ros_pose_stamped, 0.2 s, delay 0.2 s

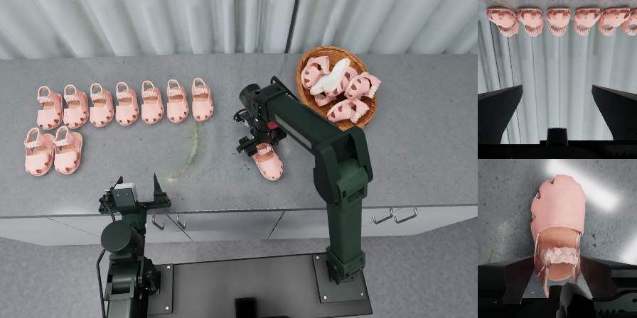R 358 -81 51, -1 -1 -100, -46 89 0, 58. L 246 259 139, 99 4 -13, -4 100 1, 84. Camera -23 17 823, 41 -3 -91, -7 -100 0
right_pose: {position: {x: 0.3585, y: -0.0807, z: 0.0507}, orientation: {x: 0.237, y: -0.971, z: 0.001, w: 0.008}}
right_gripper: {position: 0.0577}
left_pose: {position: {x: 0.2458, y: 0.2593, z: 0.1387}, orientation: {x: -0.011, y: 0.751, z: 0.016, w: 0.660}}
left_gripper: {position: 0.0838}

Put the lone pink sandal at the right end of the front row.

right_pose: {position: {x: 0.3644, y: -0.0680, z: 0.1026}, orientation: {x: 0.145, y: -0.989, z: -0.011, w: -0.034}}
right_gripper: {position: 0.0516}
left_pose: {position: {x: 0.2582, y: 0.2287, z: 0.1436}, orientation: {x: 0.057, y: 0.740, z: -0.003, w: 0.670}}
